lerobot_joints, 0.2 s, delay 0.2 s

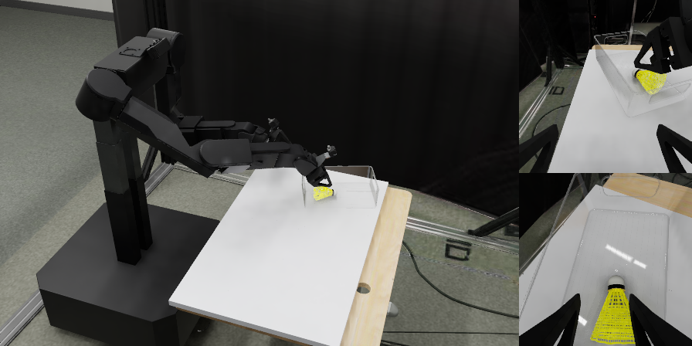R joints -57 -11 66 -35 -57 -9 34, 621 151 72, 53 44 -72, 53 -84 -13, 48. L joints -3 -4 2 105 4 1 -32, 449 234 94, 94 3 -35, 3 -100 1, 99. Camera 955 -1466 1218, -28 78 -56, 94 34 0
{"right_j1.pos": -56.8, "right_j2.pos": -11.1, "right_j3.pos": 66.5, "right_j4.pos": -34.9, "right_j5.pos": -57.2, "right_j6.pos": -9.5, "right_j7.pos": 34.0, "right_grip.pos": 48, "left_j1.pos": -3.3, "left_j2.pos": -3.8, "left_j3.pos": 1.8, "left_j4.pos": 104.5, "left_j5.pos": 4.3, "left_j6.pos": 1.2, "left_j7.pos": -31.8, "left_grip.pos": 99}

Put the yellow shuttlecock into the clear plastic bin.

{"right_j1.pos": -55.0, "right_j2.pos": -0.5, "right_j3.pos": 66.6, "right_j4.pos": -61.2, "right_j5.pos": -56.0, "right_j6.pos": -22.1, "right_j7.pos": 43.8, "right_grip.pos": 50, "left_j1.pos": -3.3, "left_j2.pos": -3.8, "left_j3.pos": 1.8, "left_j4.pos": 104.5, "left_j5.pos": 4.3, "left_j6.pos": 1.2, "left_j7.pos": -31.8, "left_grip.pos": 99}
